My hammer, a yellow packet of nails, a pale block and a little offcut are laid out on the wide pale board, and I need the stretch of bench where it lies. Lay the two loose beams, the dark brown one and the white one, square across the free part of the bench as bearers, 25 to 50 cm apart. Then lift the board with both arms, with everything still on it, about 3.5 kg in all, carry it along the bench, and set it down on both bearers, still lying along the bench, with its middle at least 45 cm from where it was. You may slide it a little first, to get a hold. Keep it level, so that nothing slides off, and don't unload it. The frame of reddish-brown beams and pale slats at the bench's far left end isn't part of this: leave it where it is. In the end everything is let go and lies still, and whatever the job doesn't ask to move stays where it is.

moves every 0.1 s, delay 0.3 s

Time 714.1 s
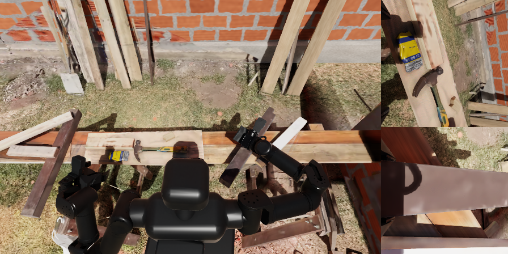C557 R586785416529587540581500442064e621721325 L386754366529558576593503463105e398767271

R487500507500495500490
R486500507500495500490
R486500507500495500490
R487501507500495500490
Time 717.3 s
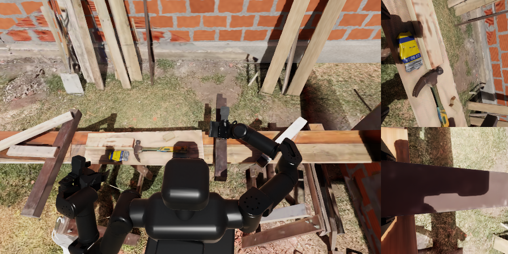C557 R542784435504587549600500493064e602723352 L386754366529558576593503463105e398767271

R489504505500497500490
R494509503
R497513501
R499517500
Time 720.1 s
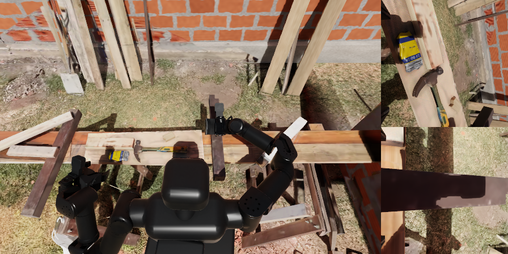C557 R535780438500587549600500501105e598721356 L386754366529558576593503463105e398767271

R499497500
R499497501
R499498501
hold
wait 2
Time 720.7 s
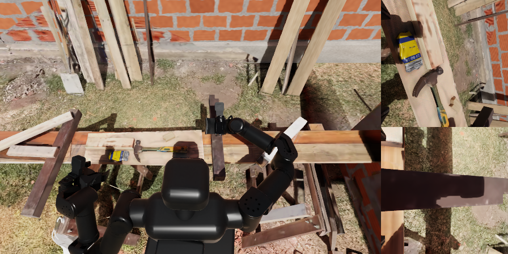C557 R535779438500587550600500501105e599720356 L386754366529558576593503463105e398767271

R514501503499503500500e504497497
R553503509498511499500e516489488
R607504514497522499500e531480475
R651502510498532500500e541475461
R604499504499522500500e527484473
R612497492500523501500e526485468
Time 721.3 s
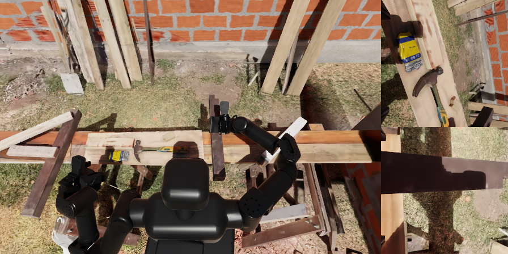C557 R548780440504588548600500492105e602718353 L386754366529558576593503463105e398767271

R634497477501530506500e530484456
R614497481501526502500e523490465
R594498473501522504500e517494468
R585499468503521507500e516496467
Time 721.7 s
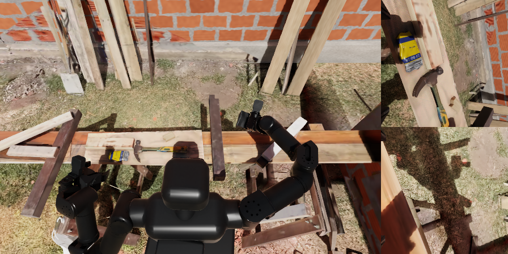C557 R595779439516589543591504458105e614711340 L386754366529558576593503463105e398767271

R586500466502521503500e514498468
R534501484501508501500e505500487
R505500498
hold
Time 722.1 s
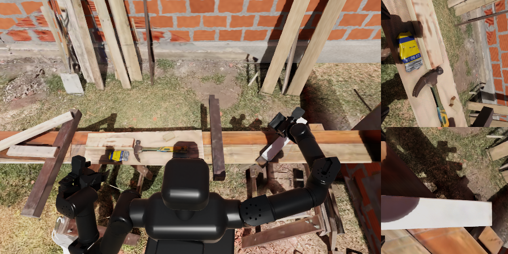C557 R635778428524589538571510431105e622708326 L386754366529558576593503463105e398767271

R501501499
R501501499
R501502499
hold
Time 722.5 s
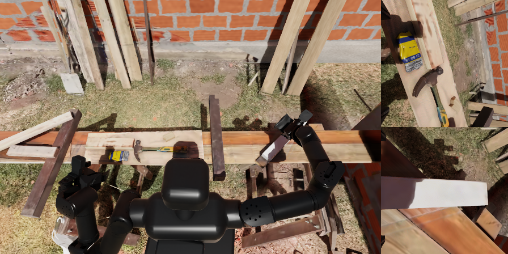C557 R639778426525589538569512428105e623707323 L386754366529558576593503463105e398767271

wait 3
R501505501498500500500e498500505
R504516503496500500500e494502516
R506530505493500501500e488505528
R508540504490501500500e483509536
R508540503490501499500e479512537
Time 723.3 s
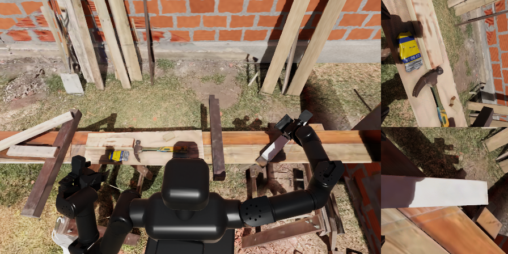C557 R640780427525589537569511428105e622708325 L386754366529558576593503463105e398767271

R505535502491500500500e481513531
R503523500494501500500e486510521
R501511500e494505508
R501503500
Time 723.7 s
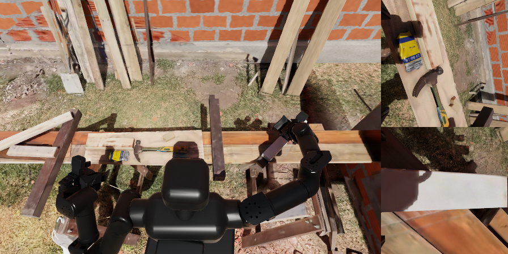C557 R642795429525594525569501428105e616711337 L386754366529558576593503463105e398767271

hold
hold
hold
hold
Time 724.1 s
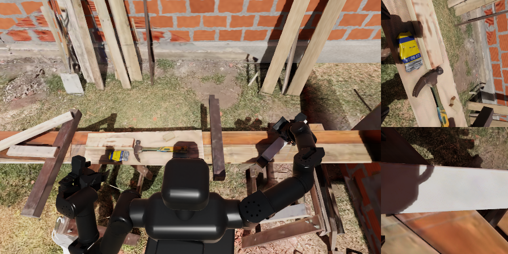C557 R643797429525594523568500427105e613713341 L386754366529558576593503463105e398767271

R499501500500500500460
R499500500500500500460
R499500500500500500460
R500500500500500500460
R500500500500500500460
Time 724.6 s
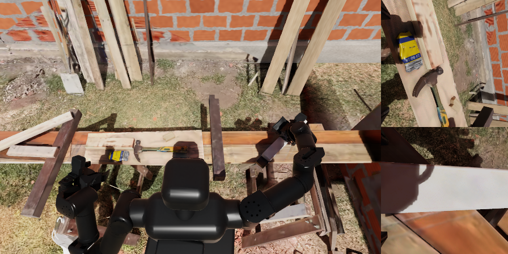C557 R643797429525594523568500427089e613713341 L386754366529558576593503463105e398767271

R500500500500500500460
R500500500500500500460
R500500500500500500460
R500494500
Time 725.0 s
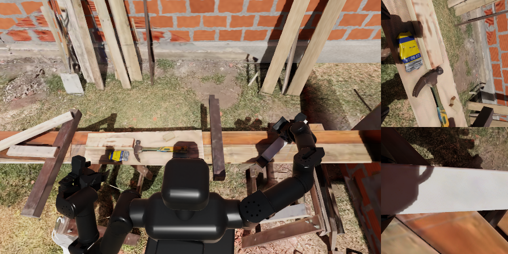C557 R643797429525594523568500427056e613713341 L386754366529558576593503463105e398767271

R500488500
R500483501
R501479504
R500478505
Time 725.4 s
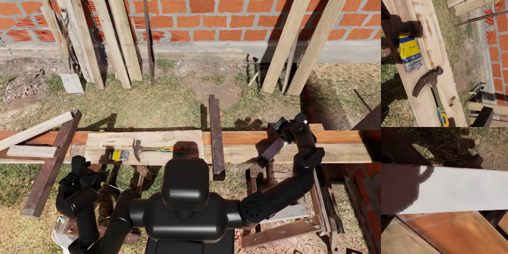C557 R643797428525594522568499427056e614712341 L386754366529558576593503463105e398767271

R500484505
R500490505
R500493504
R500494504
